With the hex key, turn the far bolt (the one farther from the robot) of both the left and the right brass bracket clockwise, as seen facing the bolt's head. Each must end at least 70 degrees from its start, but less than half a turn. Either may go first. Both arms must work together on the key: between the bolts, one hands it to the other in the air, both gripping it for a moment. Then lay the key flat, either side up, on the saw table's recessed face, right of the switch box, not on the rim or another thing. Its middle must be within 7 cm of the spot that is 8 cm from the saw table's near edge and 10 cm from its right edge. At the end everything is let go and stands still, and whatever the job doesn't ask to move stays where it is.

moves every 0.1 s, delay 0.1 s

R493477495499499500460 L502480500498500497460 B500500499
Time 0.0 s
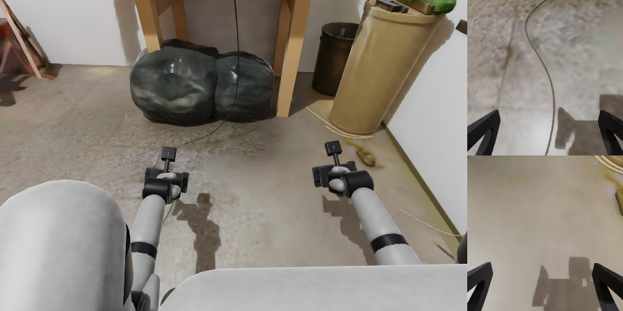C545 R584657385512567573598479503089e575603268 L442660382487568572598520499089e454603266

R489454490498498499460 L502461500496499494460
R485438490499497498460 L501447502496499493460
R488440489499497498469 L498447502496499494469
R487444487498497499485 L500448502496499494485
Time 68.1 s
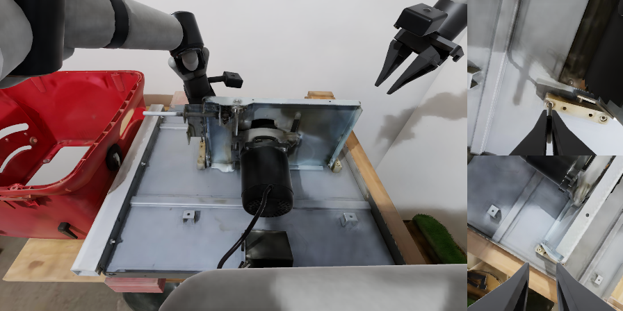C545 R566555345457590490449485584024e605503262 L480597378516598508529503404004e452510296

L499497501
L499497501
L499497501
L500498500
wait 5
L500499499500507500496
L501499498500515500496
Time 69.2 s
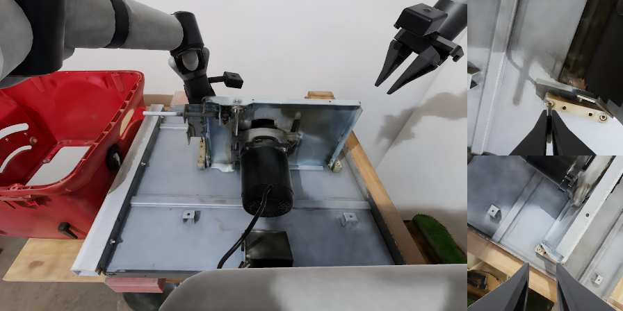C545 R566555345457590490449485584024e605503262 L480597378516599507526503404004e452510296

L500498497500518499496
L499498498500517499496
L499498498500517500496
L500499497499517500496
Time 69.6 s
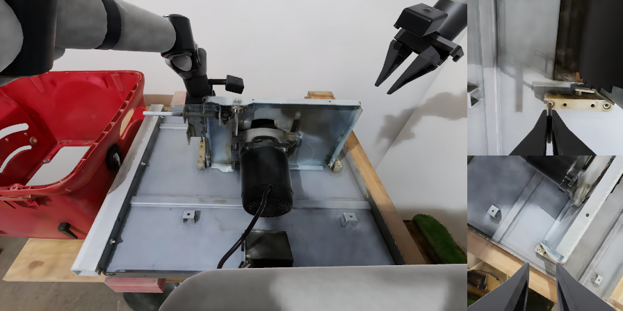C545 R566555345457590490449485584024e605503262 L480597376517599502501502400004e451510296

L499498498499517499496
L499498498499518499496
L498498498500517499496
L497498498500517499496
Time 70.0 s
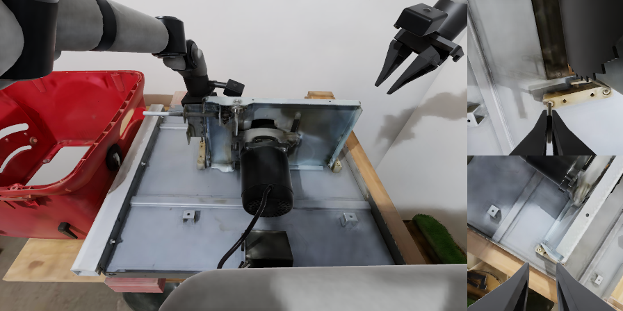C545 R566555345457590490449485584024e605503262 L480597374516599496475501403004e451511296

L496498499499517499496
L496498499499516499496
L498499500500509499496
L499498502
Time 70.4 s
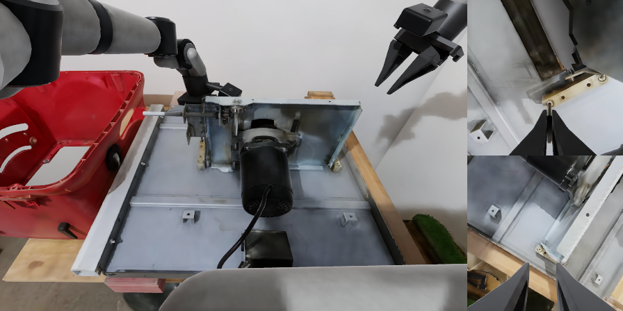C545 R566555345457590490449485584024e605503262 L480597373515599492453500412004e450513297

L500498502
L499498502
L499498502
L499498502
L499498502
L499498502
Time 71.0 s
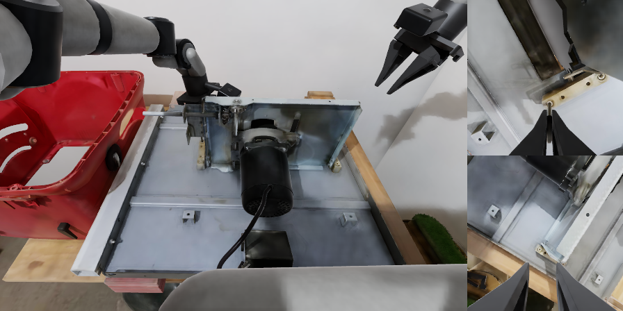C545 R566555345457590490449485584024e605503262 L480597373515598491452500412004e450513297

L500498502
L499499502
L500499501
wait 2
L501497502
L502496503
L502492504
L502490504
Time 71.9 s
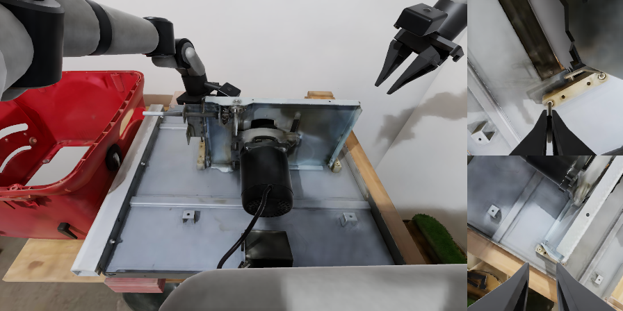C545 R566555345457590490449485584024e605503262 L479597373516598491452499412004e450513297

L502486504
L502481504
L502482505
L503483505
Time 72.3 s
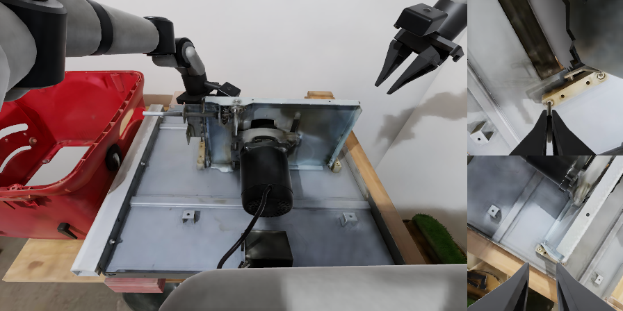C545 R566555345457590490449485584024e605503262 L479597373515598490452498412004e450514297

L503483505
L503483505
L503483505
L504484505
L503485505
L504486505
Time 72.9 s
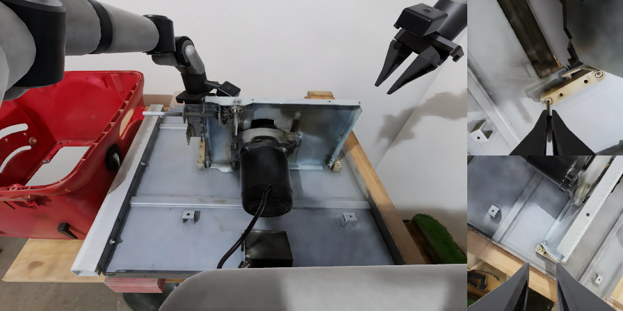C545 R566555345457590490449485584024e605503262 L479593374515598491452499412004e451513297

L501506497
L499520491496500501496
L500513494
L502503498
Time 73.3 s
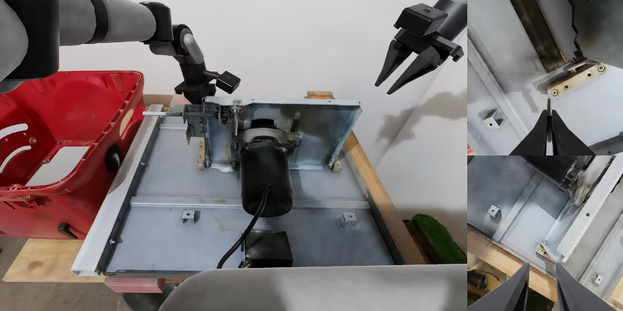C545 R566555345457590490449485584024e605503262 L479591375515599493453501412004e451511296

L503500500
L502500500
hold
hold
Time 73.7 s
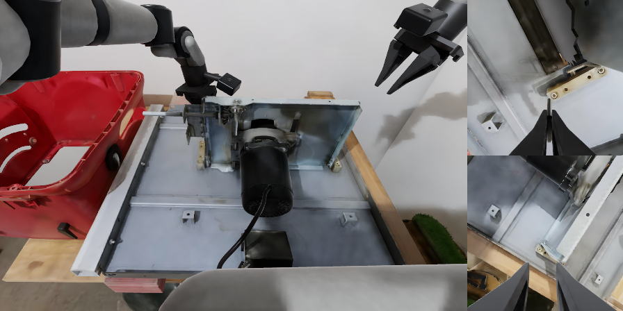C545 R566555345457590490449485584024e605503262 L480592375515598492452500412004e451512296

hold
L500487501
L501474503
L506464506502504501496
L512460509505507501496
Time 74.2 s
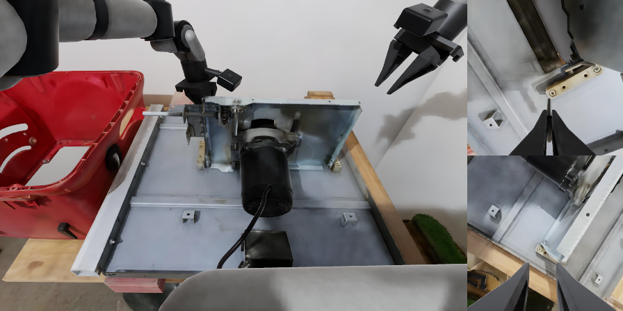C545 R566555345457590490449485584024e605503262 L480587375515599492452500412004e451510296

L512473505504507501496
L517482502506511502496
L521486501508515504496
L529484500511517503496
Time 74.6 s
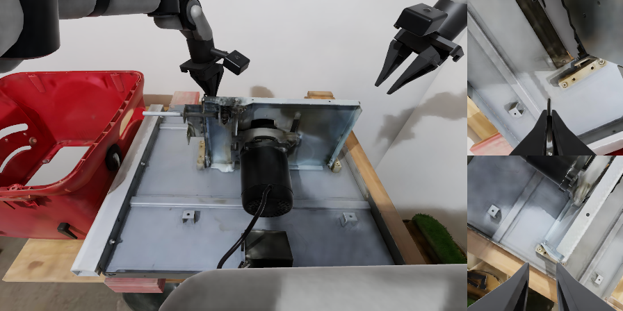C545 R566555345457590490449485584024e605503262 L485578378512599498443505418004e454506295

L532484498511518503496
L529486497510518503496
L527486497511517503496
Re496494500 L529486495511517503496
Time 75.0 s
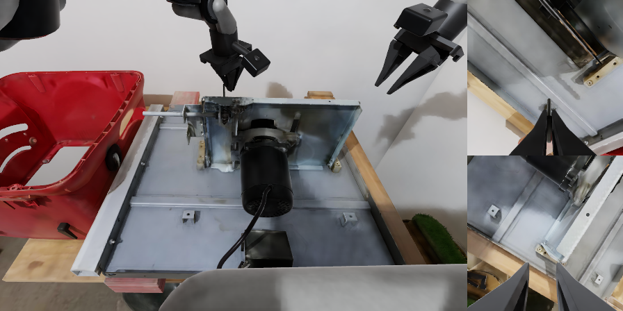C545 R566555345457590490449485584024e604503262 L497572378509599511425514435004e457502293

R500498499e496494499 L530485494511518503496
R498495499501500501500 L529484493511518502496
R496493498 L528484491510517502496
R497498496500500502500 L527485490510517503496
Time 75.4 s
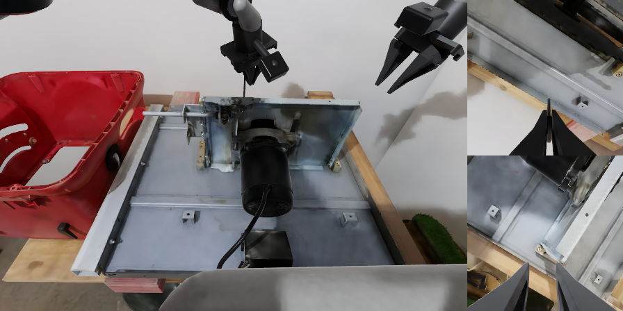C545 R565554345457590491449484584024e604502262 L509567376511597524412520457004e460497290

R499498495 L527485490511517503496
R500499495500501502500 L526486488511517502496
R499498495500501502500 L525486488511517502496
R500498495500501502500 L523487487511517503496
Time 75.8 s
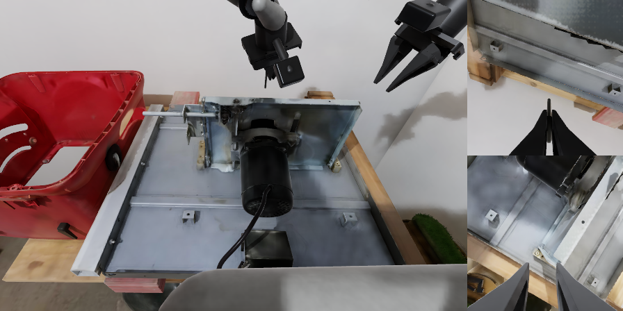C545 R564553344455589491449482584024e604502261 L520562372515592536404523482004e462492287

R499498495500501502500 L521488487511517503496
R499498495500501502500 L521489485511517503496
R499498495499501502500 L519489486511516503496
R500498495499501502500 L517490485511516503496
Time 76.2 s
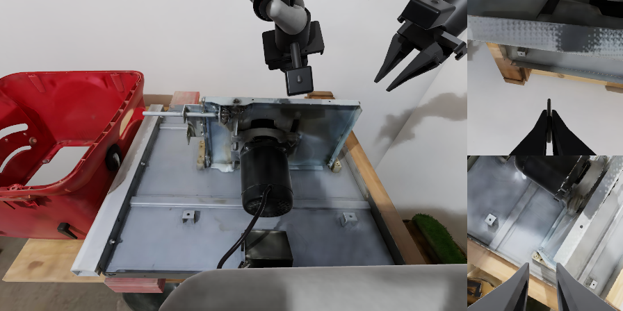C545 R563552343452588492450481584024e604502259 L530558366522587545403520509004e464488283

R500499494499501502500 L516490487511515503496
R499499494500501502500 L513491486511515503496
R499498495e496494495 L513491486512515503496
R499498495500501502500e496493495 L511493484511515503496
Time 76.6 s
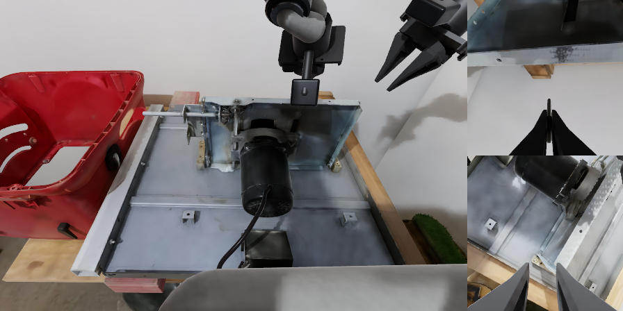C545 R562551341450586492451479585024e605501258 L537556360530580551407514534004e465485279

R500496497 L511494484511515503496
R498495498500501502500 L509495484511515503496
R498496497500501503500 L508496484511515503496
R499497497 L507498482511515503496
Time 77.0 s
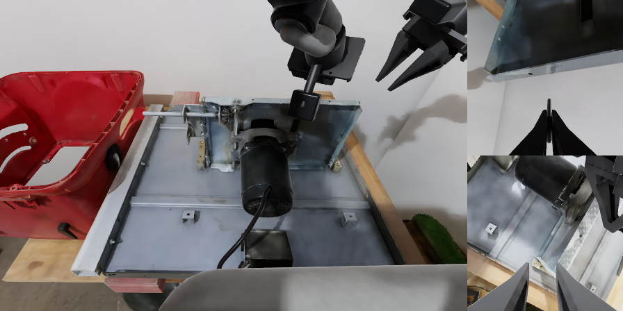C545 R561550340448585493452478585024e604500256 L543555353540574555417503555004e465482274

R499498495 L507498481511516504496
R499498495500501502500 L507499480511516504496
R499498495 L508497480511515503496
R501500497 L508499480509515503496
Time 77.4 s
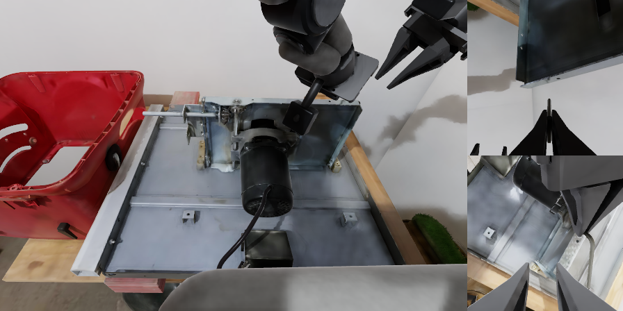C545 R560548339446584493453476585024e604500255 L547556345549567555432490573004e465480270

R501500498 L507498482508513502496
R501500498 L504498488507509501496
R501501498 L504501493505506501496
R501501498 L506503499503505501496
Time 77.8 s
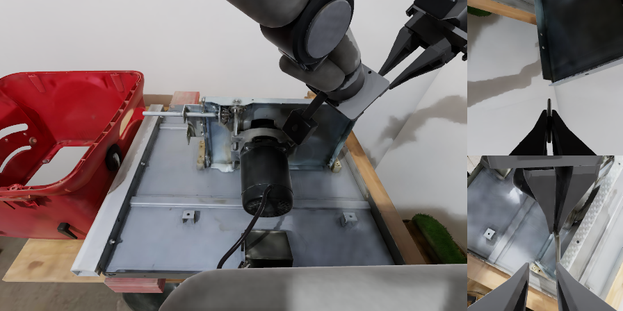C545 R560548338446584494453476585024e604500254 L550556338556563553445481581004e465479268

L507504499502504501496
L506505499502503501496
L504504501502502501496
L504505502502502501496
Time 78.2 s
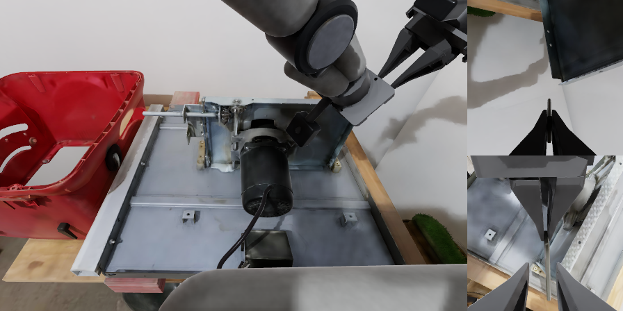C545 R560549338446584493454476585024e604500254 L553557337559562552450478584004e467479269

L505504501502503501496
L503503502
L500501502
L499500503
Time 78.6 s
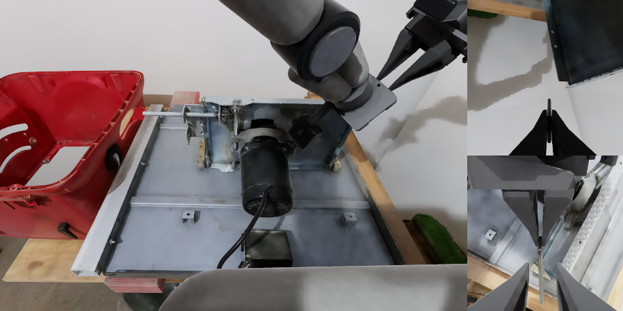C545 R560549338445584493454477586024e604500254 L555559337560562551453476585004e468480270

L498499503
L498499503
L498499503
L499499502
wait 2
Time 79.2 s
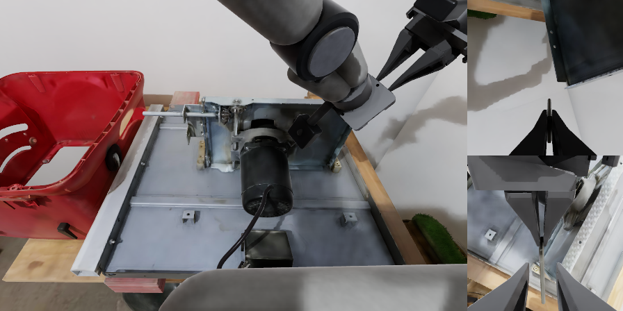C545 R560549338445584493454477586024e604500254 L555559337560562551453476585004e468480270

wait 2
R498504500501499501500
R496508500
R497509499501499500500
R496510498
R496508499
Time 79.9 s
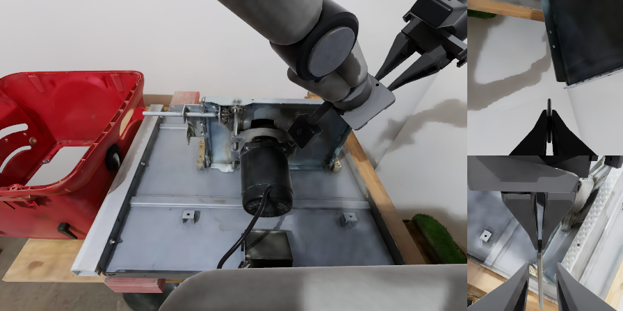C545 R559550338444583495454474585024e604500254 L555559337560562551453476585004e468480270

R496509499
R496509499
R497508498
R497507499
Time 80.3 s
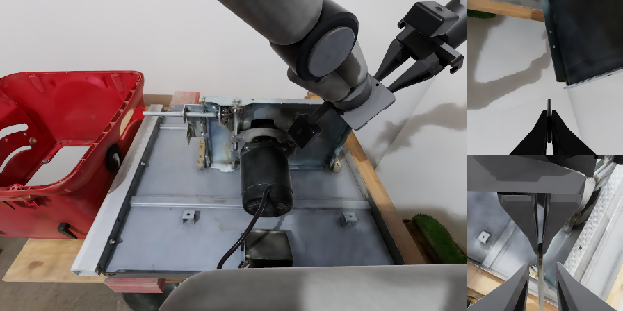C545 R558553338444583495454473585024e604500254 L555559337560562551453476585004e468480270

R497505499
R498504499
R499503499
R499503499
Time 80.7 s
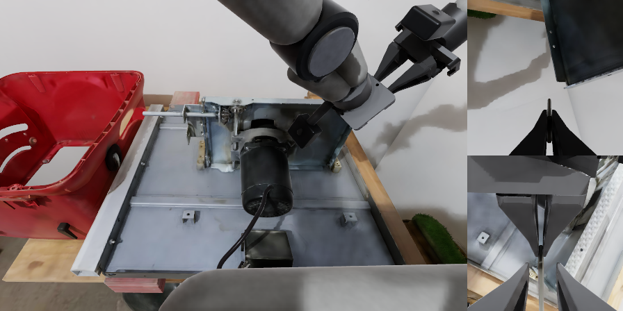C545 R557553338444583495454473584024e604500254 L555559337560562551453476585004e468480270

R499503499
R499503499
hold
hold
hold
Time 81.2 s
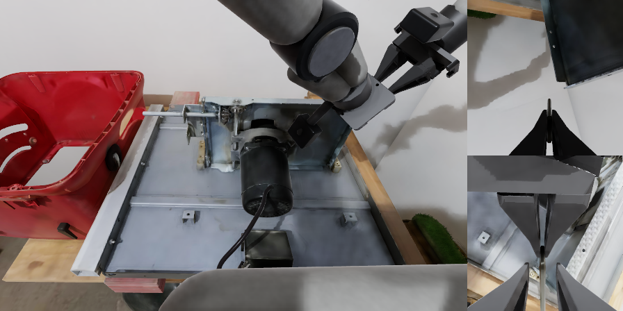C545 R557554338444583495453474584024e604500254 L555559337560562551453476585004e468480270

hold
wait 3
R500499500500500499477
R500499500500500500477
R500498500500500500489
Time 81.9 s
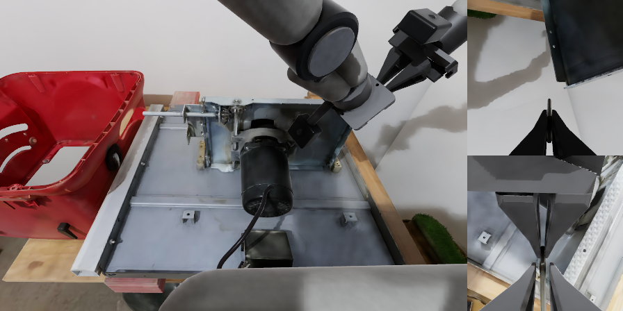C545 R557554338445583495453474585008e604501254 L555559337560562551453476585004e468480270

hold
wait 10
L500499500500500500520
L500499500500500500520
L500499500500500500516
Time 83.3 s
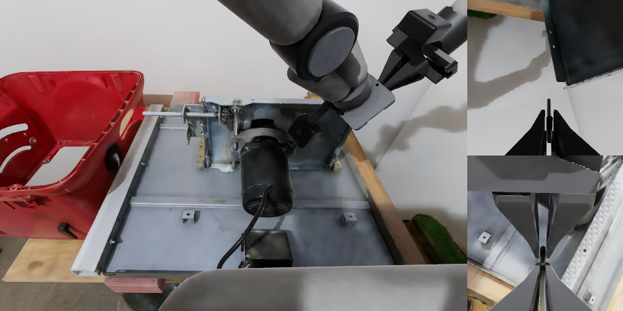C545 R557554338445583495453475585005e604501254 L555559337560562551453476585007e468480270

hold
hold
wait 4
L495494495
L489488491
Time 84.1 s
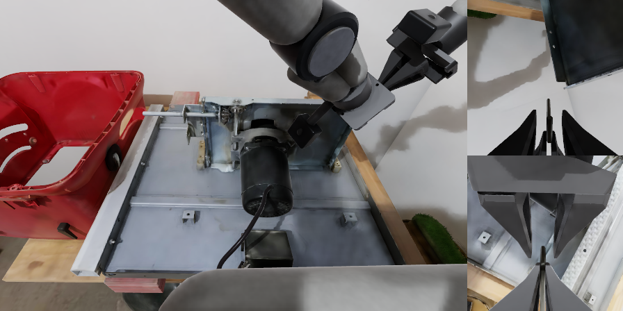C545 R557554338445583495453475585004e604501254 L555559337560562551453476585023e468480270

L478477483
L470469478
L469468477
L473470480
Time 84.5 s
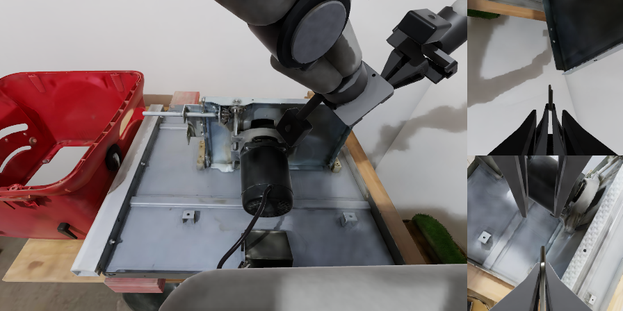C545 R557554338445583495453475585005e604501254 L547551330560562551454475585023e462476259

L484483488
L494493496
hold
L499501498
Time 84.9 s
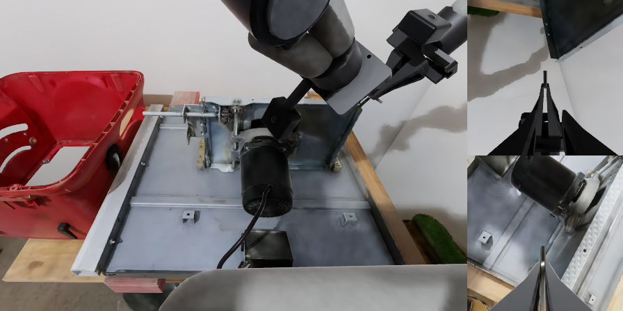C545 R557554338445583495453475585005e604501254 L541545327560561552453474584023e457475250

hold
L499501498
hold
hold
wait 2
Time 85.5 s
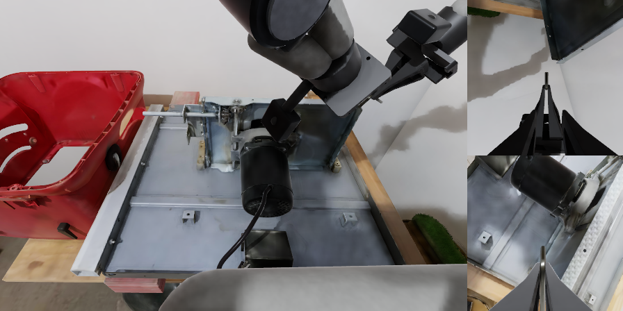C545 R557554338445583495453475585005e604501255 L541545326560561551453475585023e457475250

hold
R506498514501502498497 L495499506499497499500
R513497528503504496497 L489500513498494498500
R515496533504505496497 L486500517497493497500
R513497531503505496497 L484499519497492497500
R514497533503506496497 L482500519497492497500
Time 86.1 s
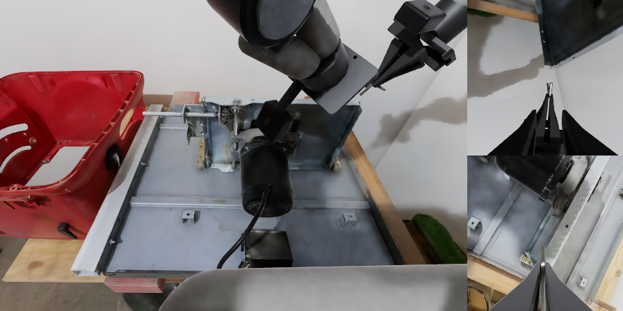C545 R562553347448586501456473586005e603501260 L538546329558562553447480582023e456475251

R513496533504506497497 L483501518498492497500
R512497533503506497497 L482501518497492497500
R513497534503507497497 L481501518497492498500e489505508
R511497533503506497497 L481502518497492498500e488505507
